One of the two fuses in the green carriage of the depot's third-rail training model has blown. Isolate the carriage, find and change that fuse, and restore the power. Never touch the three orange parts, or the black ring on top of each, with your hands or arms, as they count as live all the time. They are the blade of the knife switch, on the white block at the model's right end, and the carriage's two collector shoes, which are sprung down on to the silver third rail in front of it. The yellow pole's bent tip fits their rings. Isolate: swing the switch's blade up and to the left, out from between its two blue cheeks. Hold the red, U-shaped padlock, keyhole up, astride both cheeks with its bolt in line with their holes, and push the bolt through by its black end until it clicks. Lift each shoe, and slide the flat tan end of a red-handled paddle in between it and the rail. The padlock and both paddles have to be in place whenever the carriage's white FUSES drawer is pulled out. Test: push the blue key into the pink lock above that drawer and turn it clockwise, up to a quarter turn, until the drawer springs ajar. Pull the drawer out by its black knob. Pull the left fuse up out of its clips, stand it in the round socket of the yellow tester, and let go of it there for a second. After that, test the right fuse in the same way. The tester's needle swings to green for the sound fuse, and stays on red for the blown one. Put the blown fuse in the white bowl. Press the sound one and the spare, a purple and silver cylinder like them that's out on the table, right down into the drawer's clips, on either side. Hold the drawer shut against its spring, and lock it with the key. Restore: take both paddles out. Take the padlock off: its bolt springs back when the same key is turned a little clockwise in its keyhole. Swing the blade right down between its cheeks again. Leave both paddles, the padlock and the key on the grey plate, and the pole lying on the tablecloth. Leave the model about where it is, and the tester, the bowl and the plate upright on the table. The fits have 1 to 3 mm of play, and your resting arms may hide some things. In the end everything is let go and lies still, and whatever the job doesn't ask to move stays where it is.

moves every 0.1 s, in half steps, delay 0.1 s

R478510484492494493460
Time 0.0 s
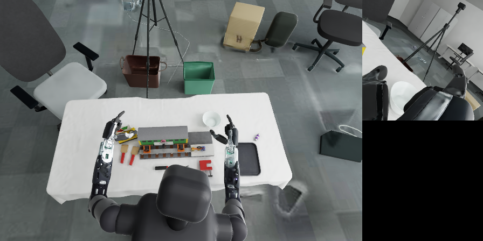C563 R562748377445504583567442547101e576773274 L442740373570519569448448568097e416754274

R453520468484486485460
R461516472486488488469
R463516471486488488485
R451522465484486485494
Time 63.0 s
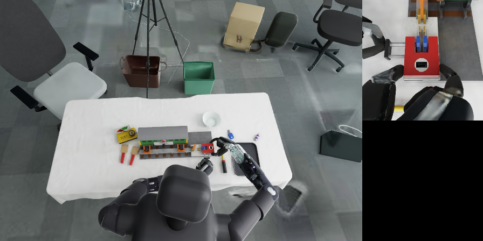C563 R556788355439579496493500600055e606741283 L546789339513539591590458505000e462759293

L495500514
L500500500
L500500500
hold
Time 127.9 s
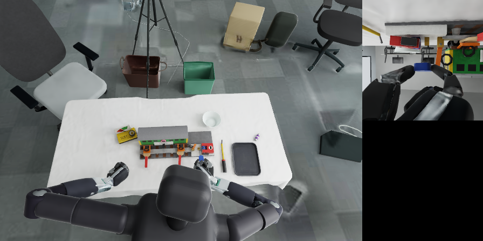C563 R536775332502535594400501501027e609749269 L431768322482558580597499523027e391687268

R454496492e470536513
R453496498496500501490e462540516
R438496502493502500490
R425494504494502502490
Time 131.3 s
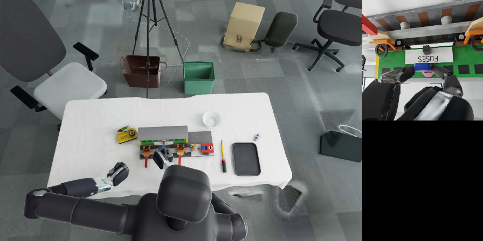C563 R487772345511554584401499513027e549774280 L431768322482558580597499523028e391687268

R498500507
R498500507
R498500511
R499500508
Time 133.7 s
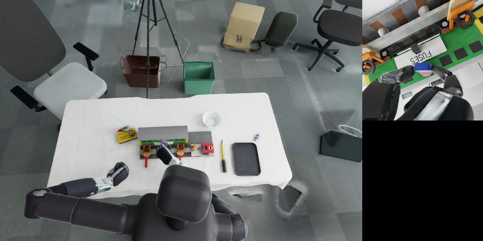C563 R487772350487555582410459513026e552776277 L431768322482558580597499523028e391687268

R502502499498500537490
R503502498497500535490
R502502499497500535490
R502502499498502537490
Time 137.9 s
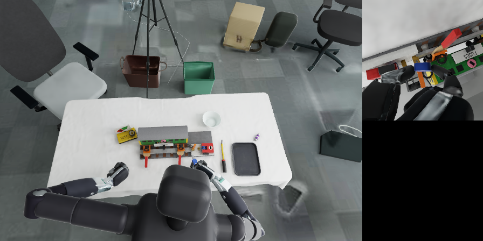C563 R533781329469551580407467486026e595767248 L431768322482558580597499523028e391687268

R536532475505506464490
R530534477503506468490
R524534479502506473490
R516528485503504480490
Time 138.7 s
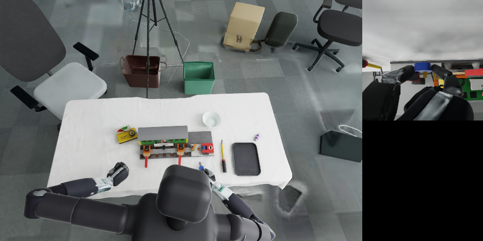C563 R542793323492553584400498491026e602760245 L431768322482558580597499523028e391687268

R500516500
R497512500
R500512500e510490517
R500512500e513488520
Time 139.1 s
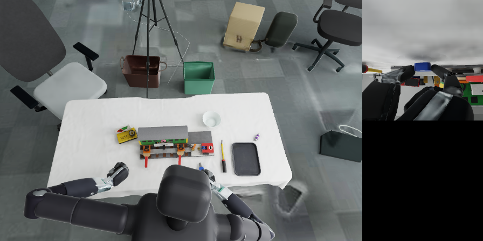C563 R542796322492553584400498491026e603760246 L431768322482558580597499523028e391687268

R501512502
R500508500
R501504502499502498524
R500502500499500498524
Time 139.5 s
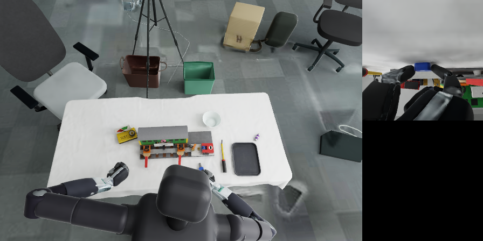C563 R542797323493553584400499492026e604759248 L431768322482558580597499523028e391687268

R500502500500500500517
R500502500500500500505
hold
hold
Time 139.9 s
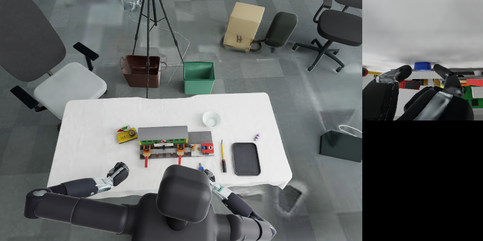C563 R542798323493554584400499492036e604759248 L431768322482558580597499523028e390688268

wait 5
R501474502 L527506512503502500500
R503450500 L553512523504504502500
R504444502 L562510526506506498500
R528454507504510499500 L561510527506506498500
R551460511504520499500 L561512527507506500500
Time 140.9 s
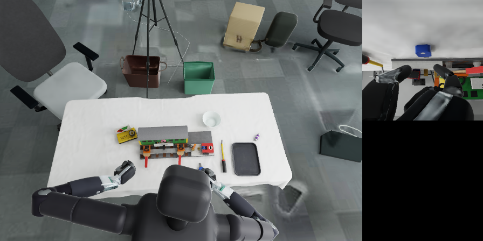C563 R544788323495553585400500494036e606756247 L441770327483555582598501520028e390701271

R558464511504522499500 L562512526506506498500
R561466511504520499500 L561512524504506499500
R564470512503522498500e522464486 L561510524506506498500
R567472512505522496500 L562510526506506498500
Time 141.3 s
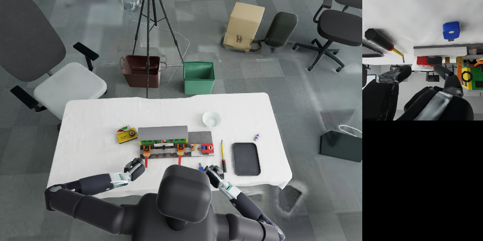C563 R557782326509551586401501510036e610751244 L453773332487551585599500516028e392714277

R540482507503512498500 L539508515
R540482507503514498500 L539508515504504499500
R554474512504520499500 L549510521
R565470513504522499500 L562510526504506499500
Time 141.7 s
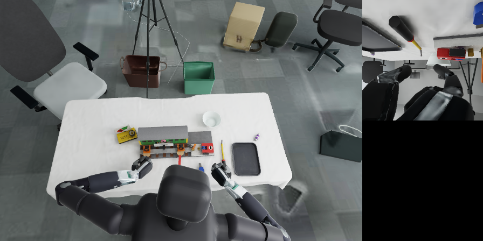C563 R568777328520548585403502522037e612746242 L462775336488549586599500514028e396723282

R540482507503514500500 L539506515504504499500
R511494502 L542508516504504499500
L554512522504506502500
L558510524504506499500
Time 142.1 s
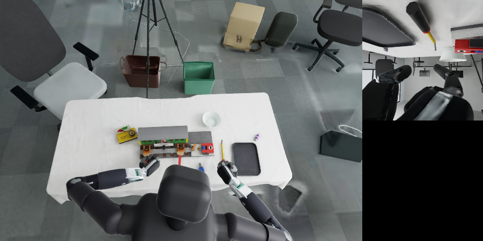C563 R573775329526547584404501528037e613743240 L470776339490547588599500511028e401730287

L535506513e525532506
L527506509503502500500e521530501
L527508509
Re506490505 L528506511502502499500
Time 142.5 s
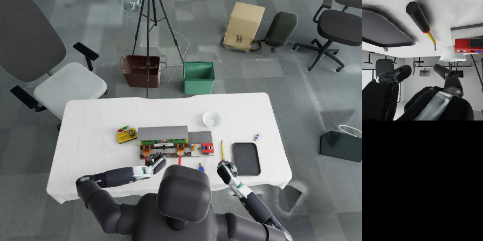C563 R573775329526547584404501528037e613743240 L479778343492545589600500508028e407737290

Re506490505 L526502511
L520502507503504500500
L516504505
L511504504e510516497
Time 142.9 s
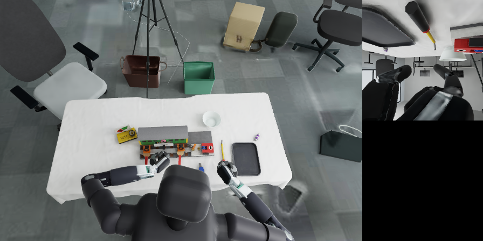C563 R573775329526547584404501529037e614743241 L482779344494543590600500507028e410739292

L511502504e511516494
L510504503
L512504503
L510502503
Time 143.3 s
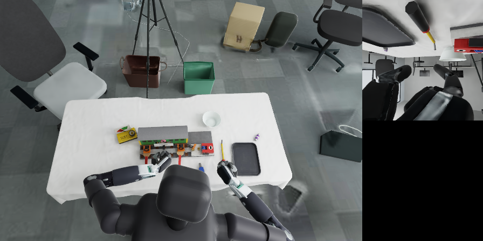C563 R573775329526547584404501528037e614742241 L485780345494543590600500506028e412741292

L505500504
hold
hold
hold
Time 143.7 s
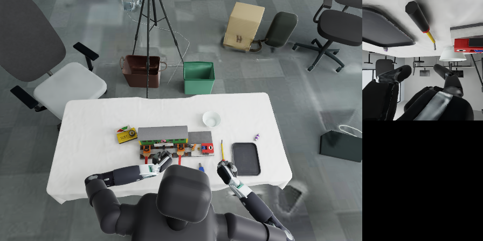C563 R573775329526547584404501528037e614742241 L485780346494543590600500506028e413742293

hold
L499506516
L499512528
L499512531502500499495
L501512527502502499495
L499510521
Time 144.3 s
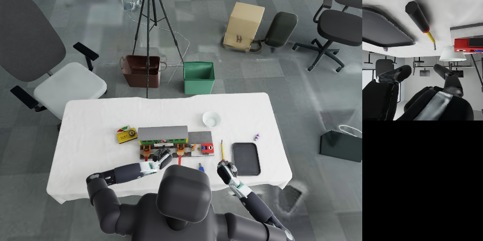C563 R573775329526547584404501528037e614742241 L485782351495543590600500506028e414742294

L498506517
L500502510500500500485
L502500503500500500485
hold
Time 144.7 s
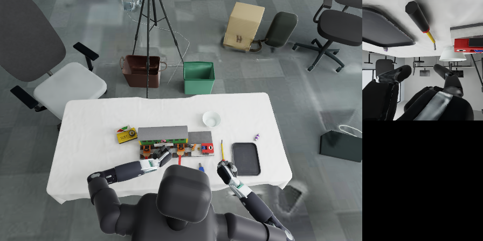C563 R573775329526547584404501528037e614742241 L485783354495542590600500505014e415742295

hold
hold
hold
L500500500500500500489
L500500500500500500489
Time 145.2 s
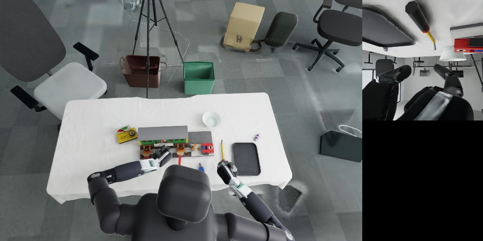C563 R573775329526547584404501528037e614742241 L485783354495542590600500505014e415742295

L500500500500500500492
L500500500500500500492
L500500500500500500492
L501500482
L504500462
L503500470
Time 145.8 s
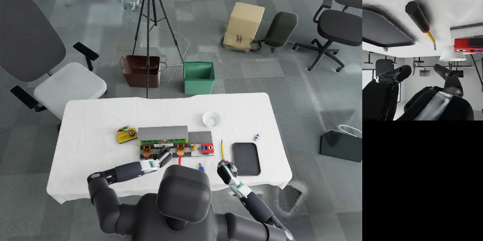C563 R573775329526547584404501528037e614742241 L485783352495542590600500506014e415742295

L502500473
L503500470
L501500469
L501500482
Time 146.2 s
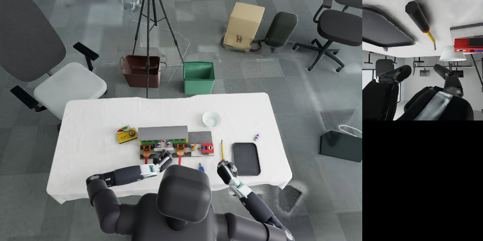C563 R573775329526547584404501528037e614742241 L485783345494542590600500506014e414743292

L501500484
L502500483e498512481
L501500482e497514480
L501502484
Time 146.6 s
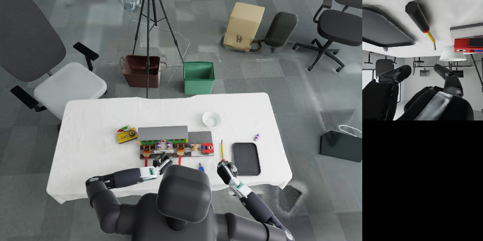C563 R573775329526547584404501528037e614742241 L486783343495542591600501505014e413744290

L500500487
L500500487
L501500484
L502500489
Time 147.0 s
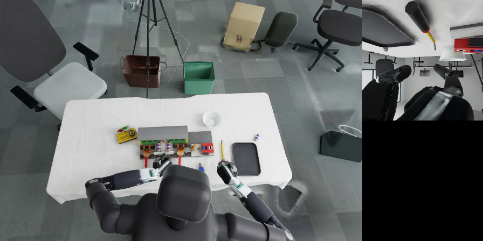C563 R573775329526547584404501528037e614742241 L486783341495542590600500506014e413745289

L501500494e500510487
Le500508487
hold
hold
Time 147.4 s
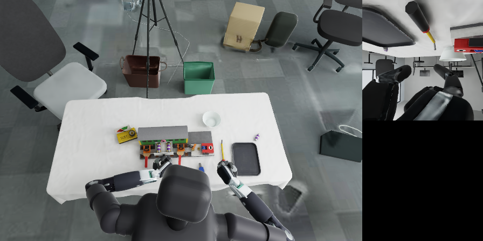C563 R573775329526547584404501528037e614742241 L486783340495542591600501505014e413746287

hold
L499500498499500498524
L499500498499500498524
L500500500500500500515
L498502501501498502505
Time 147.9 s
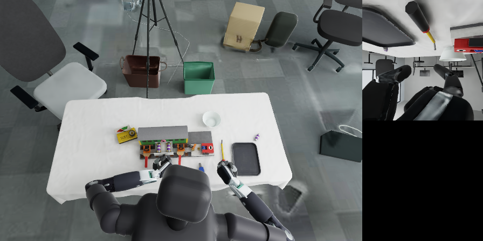C563 R573775329526547584404501528037e614742241 L486783340496543590600499505023e413746287

hold
hold
hold
L499476486
L500450470498500501500
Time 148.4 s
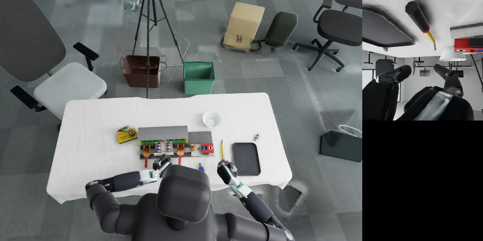C563 R573775329526547584404501528037e614742241 L486782339495542590600500506023e413746287

L493432470486500501500
L483426475473500501500
L480440497468498501500e494502489
L479460519465498504500e506506501
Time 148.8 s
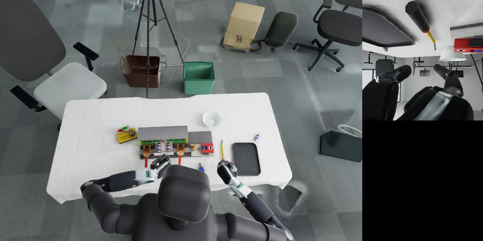C563 R573775329526547584404501528037e614742241 L483768334493558582600503506024e410743287

L482484539464496502500
L484496555468498501500
L490500540481498502500
L496502531488498501500e496464538
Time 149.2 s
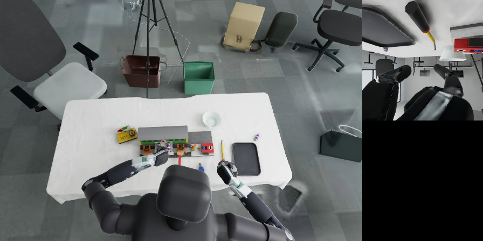C563 R573775329526547584404501528037e614742241 L480767342491575566600506506024e412742290

L497510530488500501500e494456542
L491506534494500505500
L495506526494500502500
L497506520493500500500
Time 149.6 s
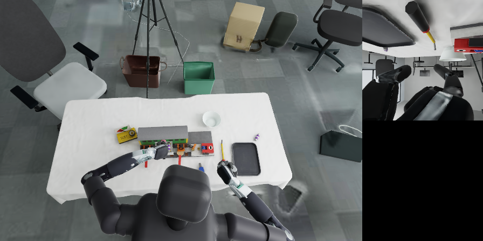C563 R573775329526547584404501528037e614742241 L479769347490579560600508506024e412737296

L499504516e498470524
L500502513497500500500e495464524
L494500515498500504500
L497502512497500502500
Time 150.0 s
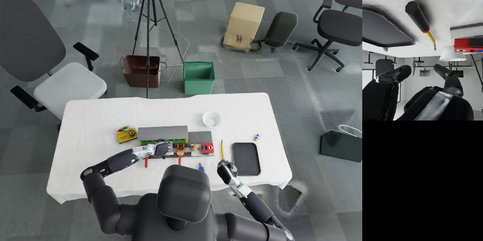C563 R573775329526547584404501528037e614742241 L478771350490581557599508506024e412733299

L498504511496500501500
L500504510e501480514
L502500506e500480513
L499496506
